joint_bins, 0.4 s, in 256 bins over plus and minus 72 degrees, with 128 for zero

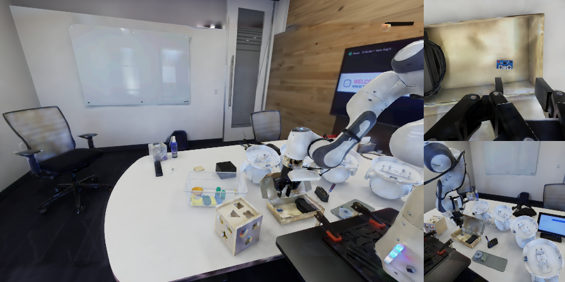R joints -56 47 49 -140 -84 148 72, 421 65 116, 2 3 -100, 14 99 4, 42. Camera -150 634 655, 89 -29 -35, -29 -96 3

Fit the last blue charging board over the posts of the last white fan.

131 133 125 132 125 127 130 118
